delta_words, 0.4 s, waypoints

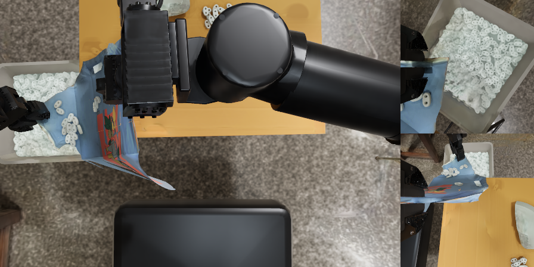R -118 592 85, -26 97 1, 96 26 5, 9. L -398 883 71, 8 99 -7, 83 -3 56, 9. Camera 907, -1 100 4, 100 1 0

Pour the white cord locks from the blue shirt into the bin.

R left 23 up 11 near 1 tipaway 0 close 9 L left 2 down 19 away 1 tipnear 2 cw 1 tipright 7 close 9
